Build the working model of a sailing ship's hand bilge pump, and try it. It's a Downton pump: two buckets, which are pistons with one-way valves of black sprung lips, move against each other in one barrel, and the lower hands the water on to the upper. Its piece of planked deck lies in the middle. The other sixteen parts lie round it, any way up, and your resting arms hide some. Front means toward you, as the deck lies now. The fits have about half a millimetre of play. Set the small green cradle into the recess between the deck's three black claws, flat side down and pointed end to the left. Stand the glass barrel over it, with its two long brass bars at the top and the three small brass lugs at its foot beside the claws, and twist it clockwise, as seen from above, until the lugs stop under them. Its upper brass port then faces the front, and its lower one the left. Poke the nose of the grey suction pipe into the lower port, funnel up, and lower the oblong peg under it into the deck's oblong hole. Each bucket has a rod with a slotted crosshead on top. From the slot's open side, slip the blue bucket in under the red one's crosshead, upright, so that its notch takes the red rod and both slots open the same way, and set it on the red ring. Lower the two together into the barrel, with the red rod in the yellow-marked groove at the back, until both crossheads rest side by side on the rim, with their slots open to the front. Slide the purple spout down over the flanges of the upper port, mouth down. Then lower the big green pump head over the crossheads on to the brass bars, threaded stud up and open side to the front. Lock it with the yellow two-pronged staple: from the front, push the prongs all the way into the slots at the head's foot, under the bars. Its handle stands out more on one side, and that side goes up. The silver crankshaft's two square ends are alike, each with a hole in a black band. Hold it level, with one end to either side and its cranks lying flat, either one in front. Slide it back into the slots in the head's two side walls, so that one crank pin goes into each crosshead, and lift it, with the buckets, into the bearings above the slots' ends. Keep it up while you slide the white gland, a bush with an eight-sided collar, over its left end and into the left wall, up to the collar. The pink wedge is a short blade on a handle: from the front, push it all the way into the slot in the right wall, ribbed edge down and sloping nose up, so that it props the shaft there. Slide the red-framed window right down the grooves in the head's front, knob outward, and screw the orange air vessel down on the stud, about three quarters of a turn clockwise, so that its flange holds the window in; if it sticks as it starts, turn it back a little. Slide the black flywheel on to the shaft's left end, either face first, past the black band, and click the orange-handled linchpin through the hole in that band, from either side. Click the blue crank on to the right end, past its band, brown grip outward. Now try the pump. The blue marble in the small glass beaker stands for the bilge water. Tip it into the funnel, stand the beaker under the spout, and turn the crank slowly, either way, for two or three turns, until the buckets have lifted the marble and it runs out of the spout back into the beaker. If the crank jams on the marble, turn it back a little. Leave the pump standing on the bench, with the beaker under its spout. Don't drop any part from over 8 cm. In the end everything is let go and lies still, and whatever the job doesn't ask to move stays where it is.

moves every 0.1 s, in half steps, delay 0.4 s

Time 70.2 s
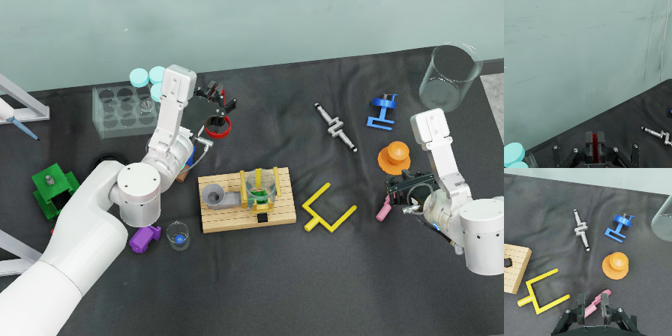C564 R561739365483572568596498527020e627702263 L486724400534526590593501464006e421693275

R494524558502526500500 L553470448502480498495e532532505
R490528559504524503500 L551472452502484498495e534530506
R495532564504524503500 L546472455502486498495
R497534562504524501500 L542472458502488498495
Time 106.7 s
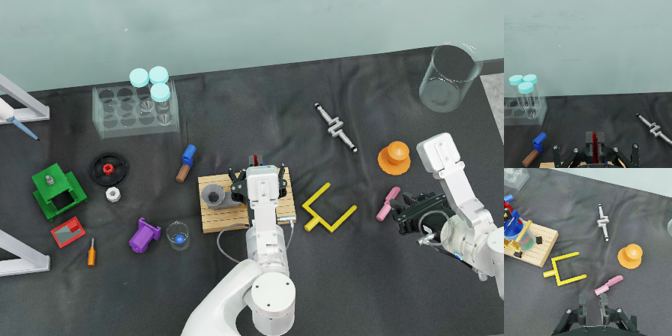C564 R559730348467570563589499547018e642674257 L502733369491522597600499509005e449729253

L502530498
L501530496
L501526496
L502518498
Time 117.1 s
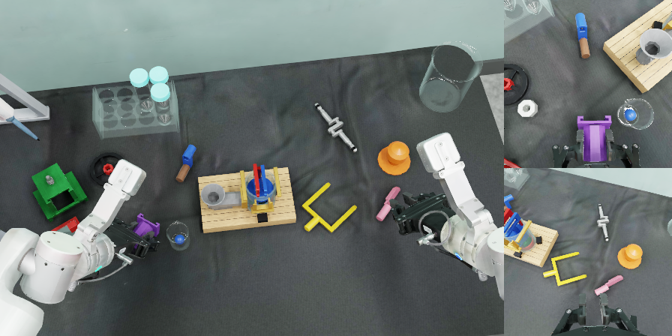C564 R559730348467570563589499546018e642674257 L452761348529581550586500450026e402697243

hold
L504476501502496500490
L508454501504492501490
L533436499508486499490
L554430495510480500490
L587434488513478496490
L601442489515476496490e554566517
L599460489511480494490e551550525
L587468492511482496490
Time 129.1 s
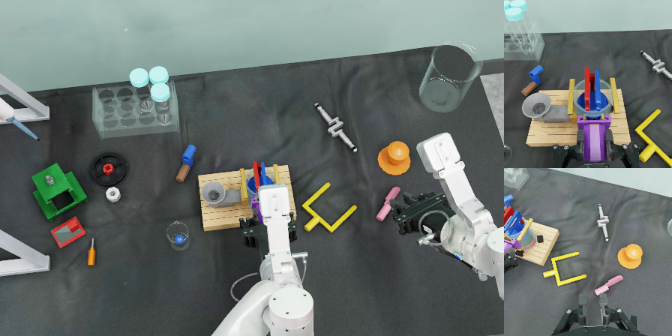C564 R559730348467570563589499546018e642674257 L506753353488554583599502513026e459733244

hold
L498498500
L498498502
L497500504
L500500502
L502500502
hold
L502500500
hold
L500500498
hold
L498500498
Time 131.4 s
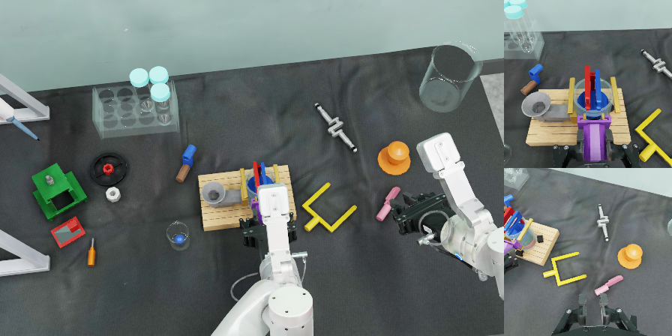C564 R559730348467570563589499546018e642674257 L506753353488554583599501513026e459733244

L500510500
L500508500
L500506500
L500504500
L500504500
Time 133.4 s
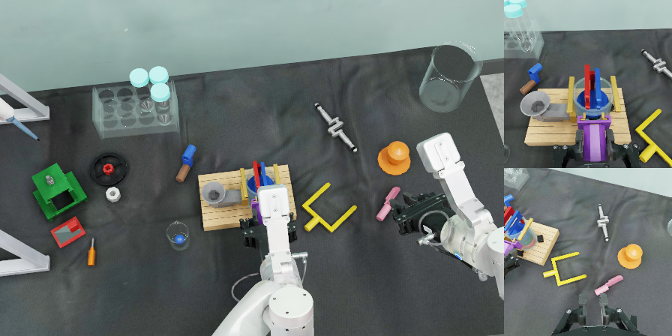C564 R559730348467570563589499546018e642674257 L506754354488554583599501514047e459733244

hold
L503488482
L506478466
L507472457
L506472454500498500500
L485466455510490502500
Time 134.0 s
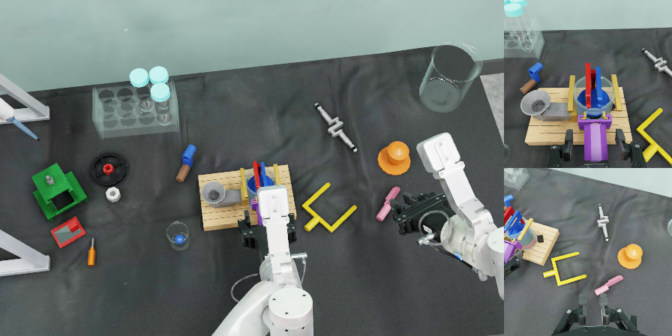C564 R559730348467570563589499546018e642674257 L506753352488554583599501514054e459733243

L469462456520484501500e502508441
L455472468528484503500e488506437
L453486476528484501500
L440490486530484503500
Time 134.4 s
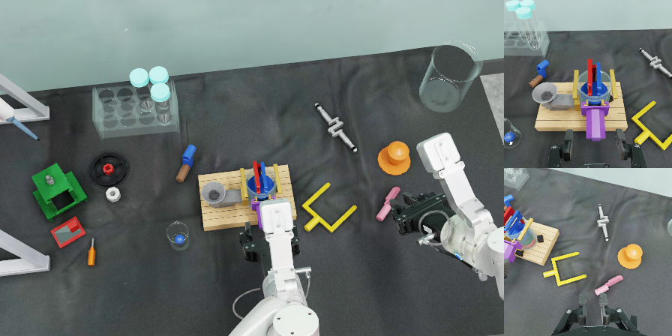C564 R559730348467570563589499546018e642674257 L505747344484551585598501517054e458734237

L433490491530484503500
L425498497518486501500e490498454
L427500502504486499500e506500452
L421500501499484496500
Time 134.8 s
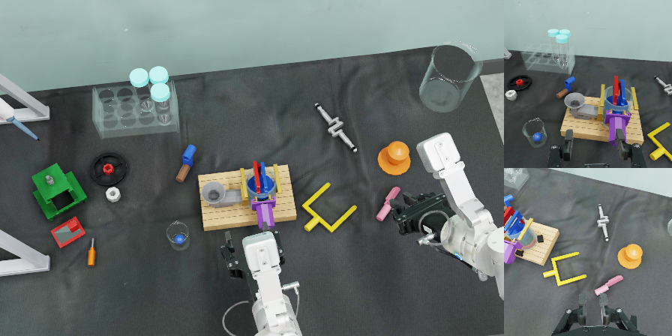C564 R559730348467570563589499546018e642674257 L495740340473531591595496530054e456735228

L424496505491486494500
L422500507481488495500
L423494509481488495500e521502494
L423494513483488495500e527504498
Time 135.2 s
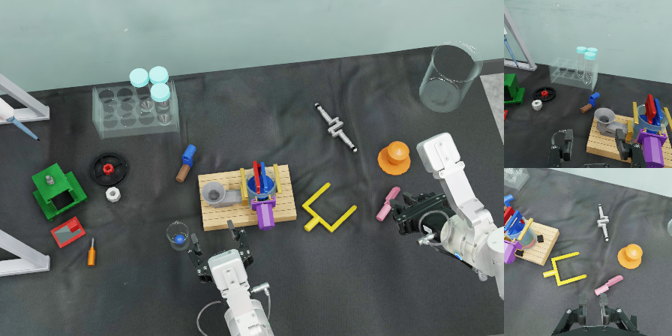C564 R559730348467570563589499546018e642674257 L481739340464524590592493538054e453735222

L423502511481488493500
L422502515481488495500
L422498519486488498500
L423500521492490499500
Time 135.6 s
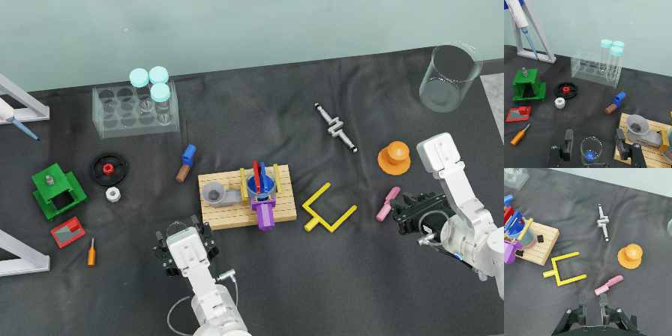C564 R559730348467570563589499546018e642674257 L466740341459538583589496546054e454735222

L424508519492490499500
L449504512496494499500
L451504516
L440512520500498500500
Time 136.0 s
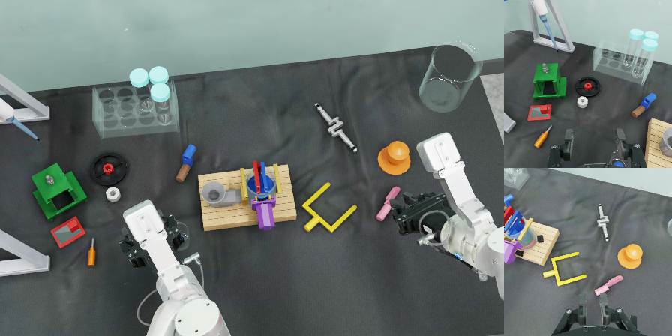C564 R559730348467570563589499546018e642674257 L452742344455548575586499552054e455735225

L421514521500494502500e476496510
L451508514
L453510516
L443516525
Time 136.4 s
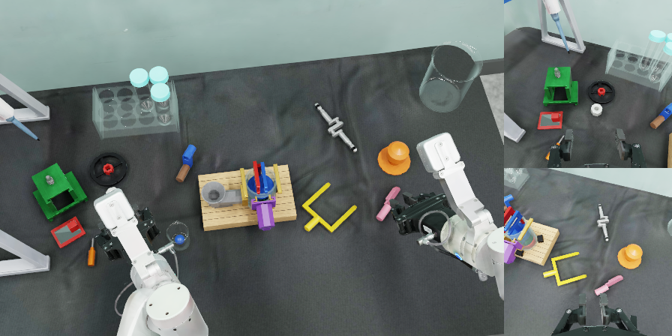C564 R559730348467570563589499546018e642674257 L441744348454550573584499554054e453735227

L424520528
L451510516
L460510518
L465516527
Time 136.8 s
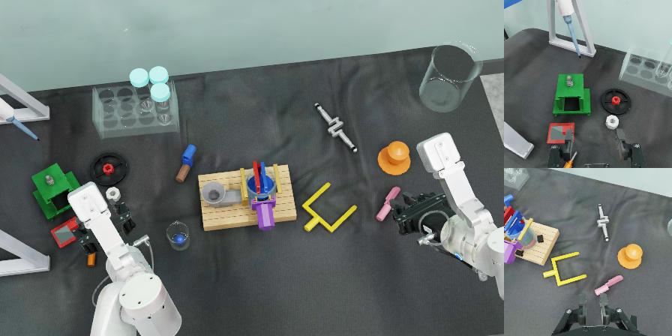C564 R559730348467570563589499546018e642674257 L431747351453550573584499554054e449734229

L457516525
L464512520
L473508514
L482506513
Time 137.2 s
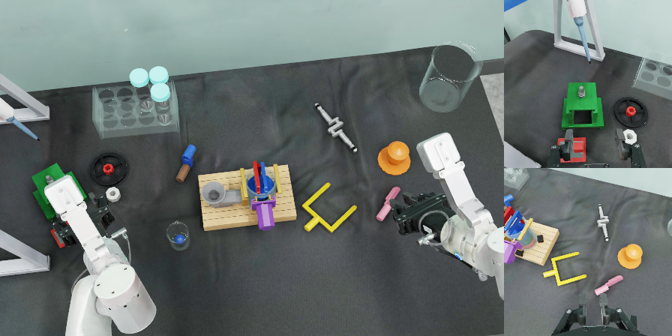C564 R559730348467570563589499546018e642674257 L423750356453550573584500555054e444733231

L485506514
L485506514
L488504512
L488504512
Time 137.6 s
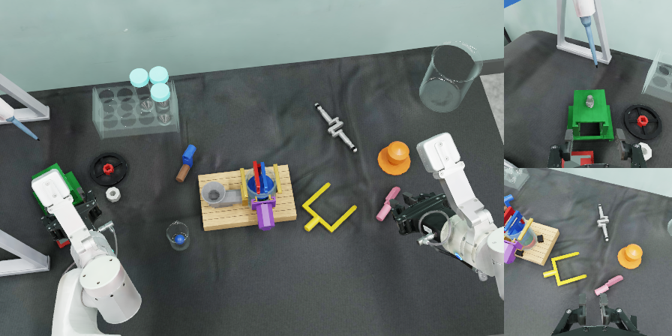C564 R559730348467570563589499546018e642674257 L418753359452550572584500555054e442732234

L488504512
L490502510
L495502505
hold
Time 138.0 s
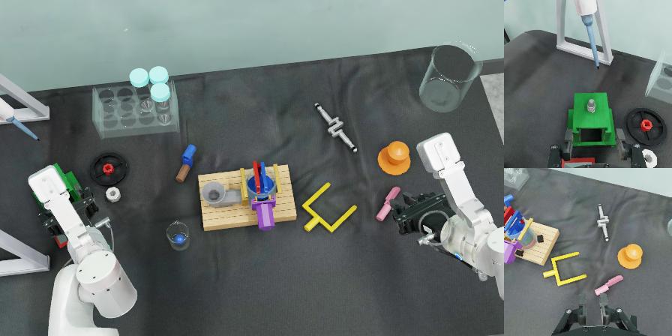C564 R559730348467570563589499546018e642674257 L416754361452550572583500555054e441731235

hold
hold
L490506512500504500510
L482512523498506500510
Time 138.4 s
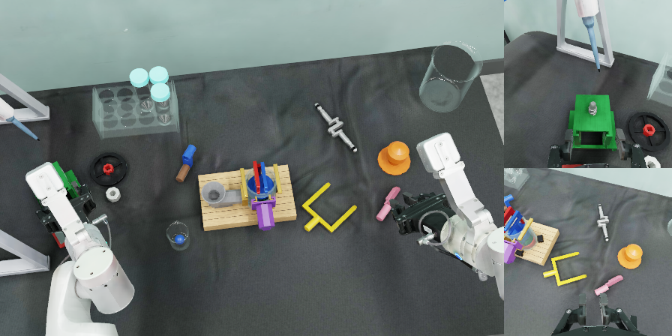C564 R559730348467570563589499546018e642674257 L415755362452549572583500555054e441731237

L481512517498504500507
L487506516
L489506516
L489506516
L492502511
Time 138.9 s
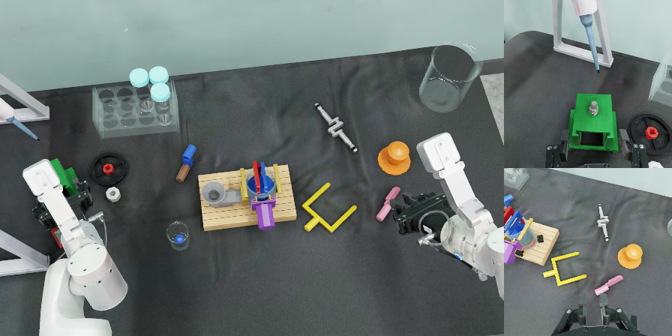C564 R559730348467570563589499546018e642674257 L413757365454550574585500553063e439730238

L492502509
L492502511
L492504513
L492504513
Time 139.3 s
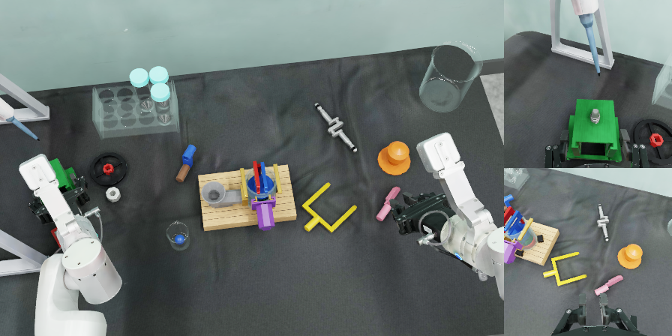C564 R559730348467570563589499546018e642674257 L411758368455550574585500553064e438729240

L495502507
L497498504
hold
L500496502
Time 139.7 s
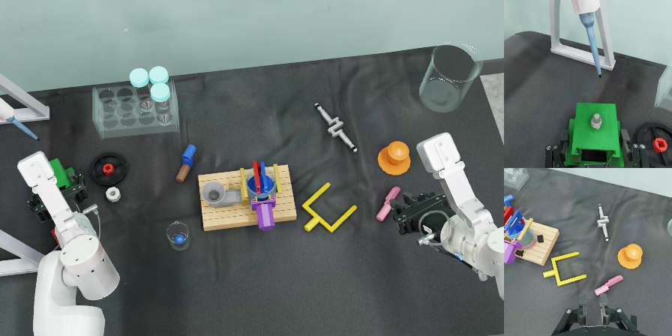C564 R559730348467570563589499546018e642674257 L410760370455550574585500552064e438729242

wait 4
L500498500500500500460
L500498500500500500460
L500498500500500500460
L500500500500500500460
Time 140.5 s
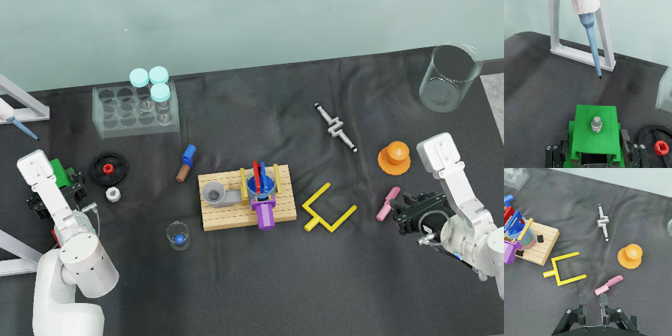C564 R559730348467570563589499546018e642674257 L410760370455550574585500553064e438729243

L500500500500500500460
hold
hold
L500486500
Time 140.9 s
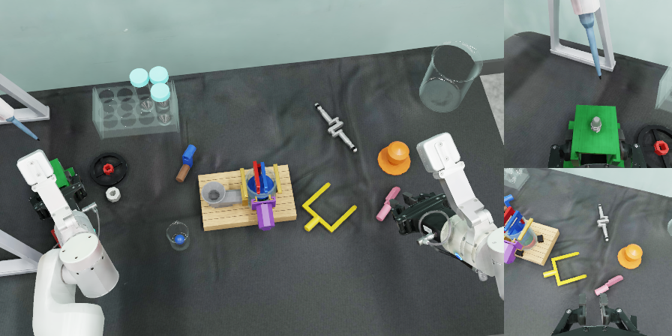C564 R559730348467570563589499546018e642674257 L410760370455550574585500552053e438729243

L500474500
L498466502
L495464503
L496478501
L496488501
L496498499
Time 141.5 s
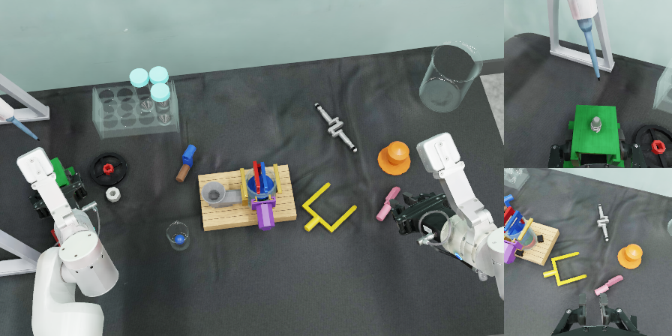C564 R559730348467570563589499546018e642674257 L410756370455551573585500552053e438728243

L498498500
hold
hold
hold
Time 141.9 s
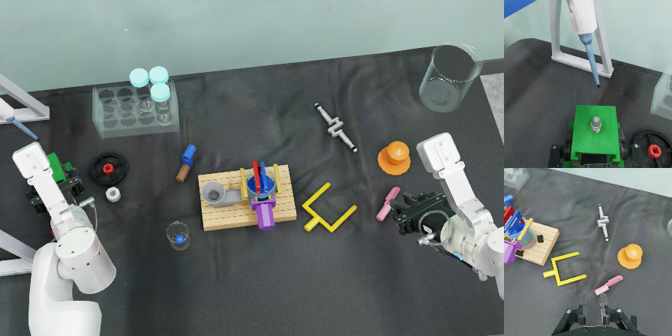C564 R559730348467570563589499546018e642674257 L410754370455550574585500552053e437728243

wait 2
L506476501500502500490
L512454500500504500490
L538432500502508500490
L563426501502510500490
L577438503502510500490
L575454503502508500490
L573462500500508498490
L548476502500506498490
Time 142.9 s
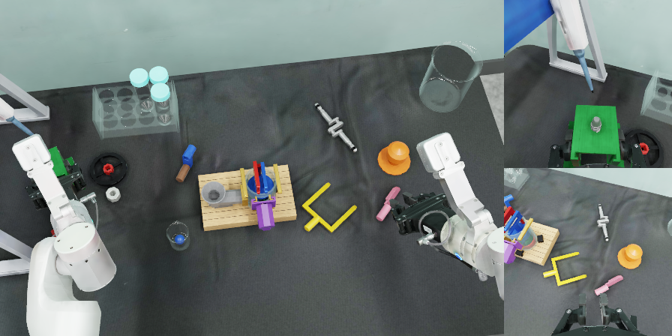C564 R559730348467570563589499546018e642674257 L416743369458551575587501549053e438728244

L548476504502506500490
L559476500500506500490
L577468501502508498490
L550478502
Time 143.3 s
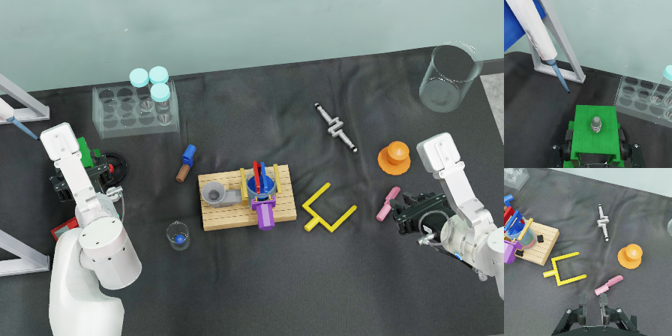C564 R559730348467570563589499546018e642674257 L429735369462551577590500545053e443730246

L551482501500506500490
L559478498500506502490e512498514
L579472501502508500490e515498519
L550480502
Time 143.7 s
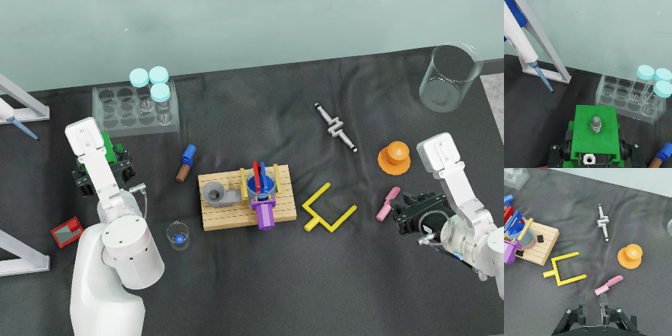C564 R559730348467570563589499546018e642674257 L439731369464550579591499542053e448730248

L552482503500506498490
L563482501500506500490
L581476500502510500490
L553484499500506500490
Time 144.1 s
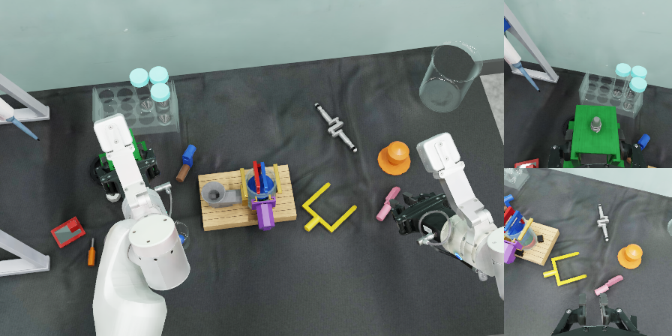C564 R559730348467570563589499546018e642674257 L450728368466550580592500539053e451730250

L551484501500506500490
L563484501500506500490e513494516
L581482500502508500490e519494519
L551486501502506500490
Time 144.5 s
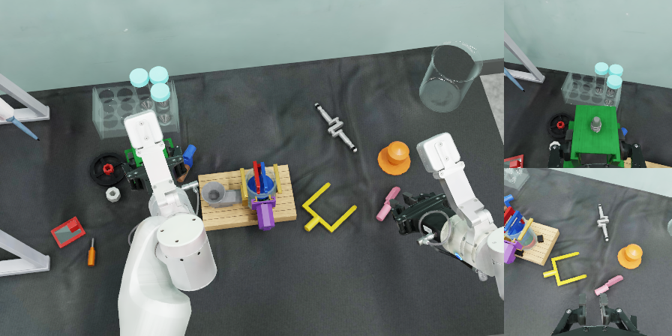C564 R559730348467570563589499546018e642674257 L461724368469550581594500535053e456730252

L551490501500506500490
L561490498500506500490
L584488498500510500490
L553492499
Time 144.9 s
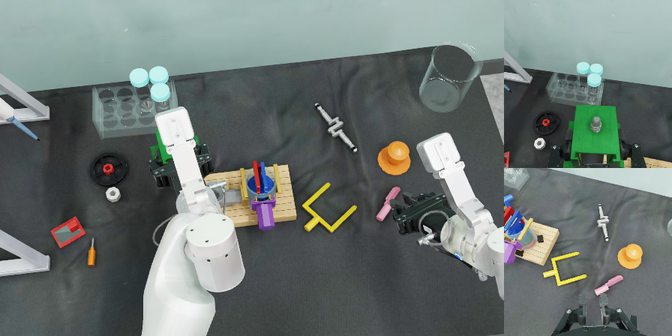C564 R559730348467570563589499546018e642674257 L472722368473550582595500532053e460729255

L553496501500506500490
L563498501502506500490
L584498498502510500490e522492514
L551498499500506502490e510494514
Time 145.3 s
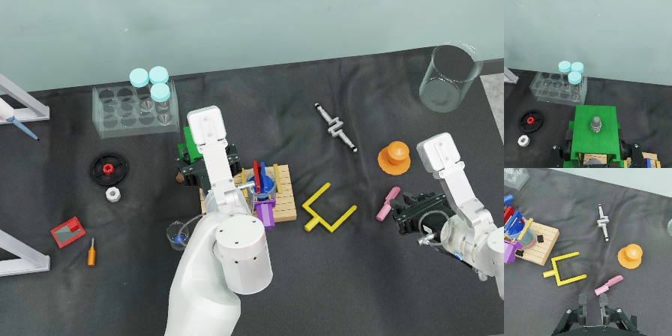C564 R559730348467570563589499546018e642674257 L484720367476550583596500528053e465729256

L541510499500506502490
L540518501502506500490
L545524498500508500490
L535522498
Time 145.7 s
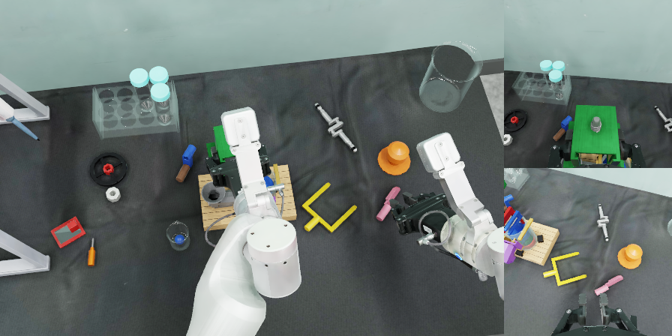C564 R559730348467570563589499546018e642674257 L495720367479550584597500524053e469728258

L527516498
L516516499500504500490
L508518499
L502520498
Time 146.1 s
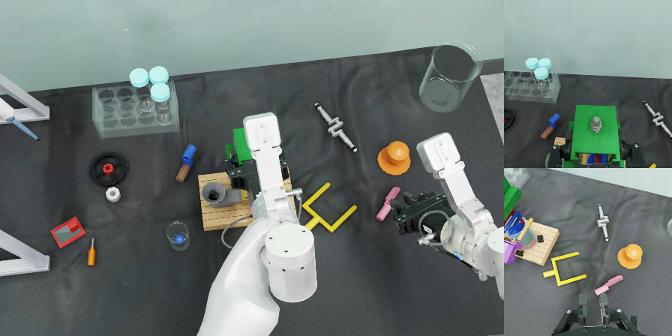C564 R559730348467570563589499546018e642674257 L501723367482549585598500521053e469728258

L504520499
L504520499
L502520500
L502516500
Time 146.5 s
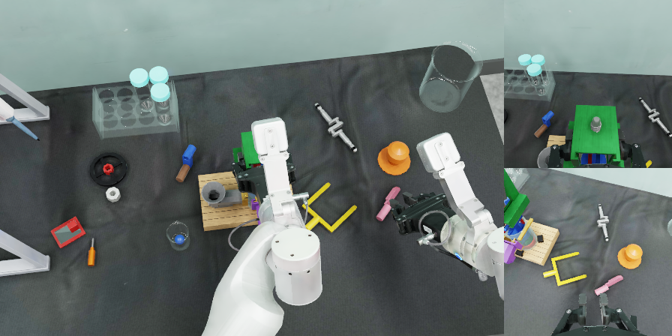C564 R559730348467570563589499546018e642674257 L503726367483549585598500520053e469728257

L502510498
L502504498
Le491498505
hold
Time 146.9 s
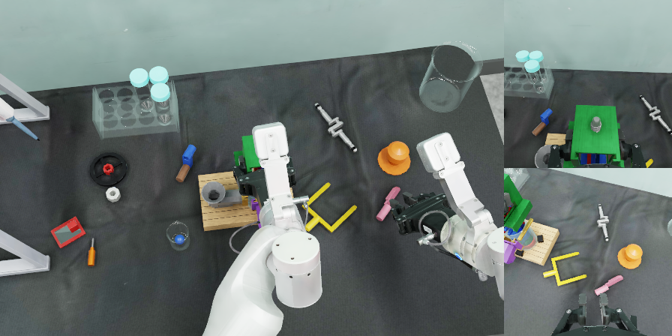C564 R559730348467570563589499546018e642674257 L503729367483549585598500520053e468729257

hold
hold
hold
hold
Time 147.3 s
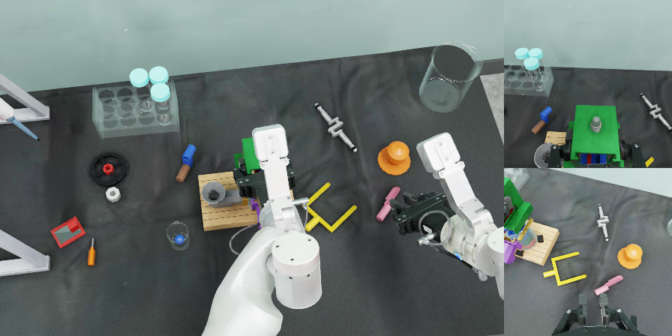C564 R559730348467570563589499546018e642674257 L503729367483549585598500520053e467729257

hold
hold
hold
hold
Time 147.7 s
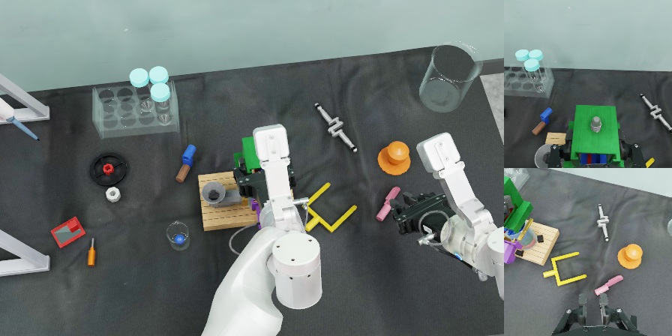C564 R559730348467570563589499546018e642674257 L504729367483549585598500519053e467728257

L501504496498502500490
L501506494
L499508494496502499490
L499510494
L499512496
L498516498
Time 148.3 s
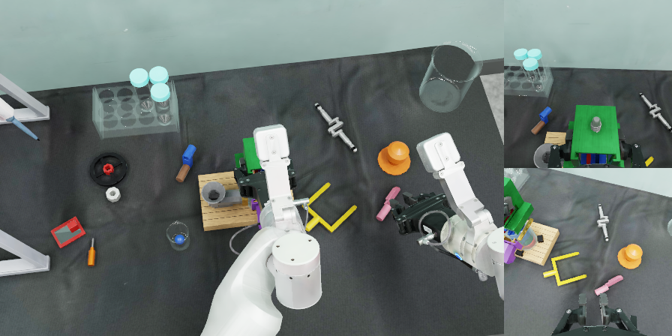C564 R559730348467570563589499546018e642674257 L504729366484550585598500519053e467729257

L500520498
L500520498
L500516498
L500516500
